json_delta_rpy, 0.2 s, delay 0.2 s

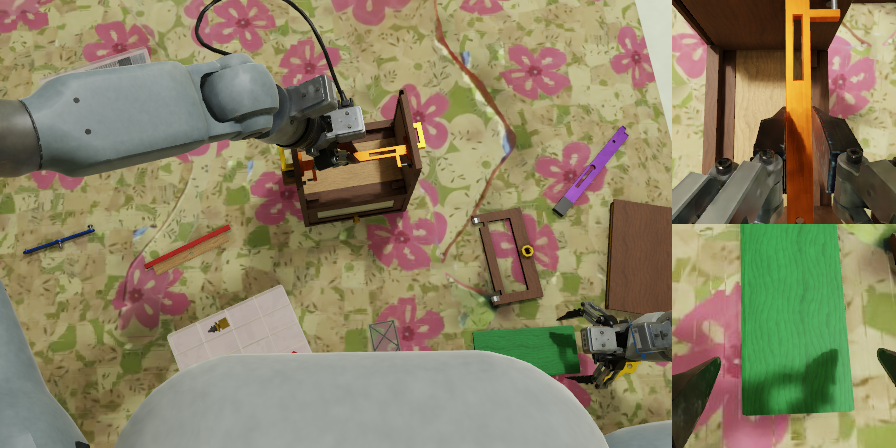R 163 -402 42, -2 50 -87, 100 5 0, 100. L 462 -31 244, 7 -50 -86, -99 -15 1, 16. Camera 97 6 1200, 26 0 -97, -2 -100 0

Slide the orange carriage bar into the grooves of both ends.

{"left": {"position": {"x": -3.9, "y": -0.6, "z": 0.0}, "grip": 0.00}}
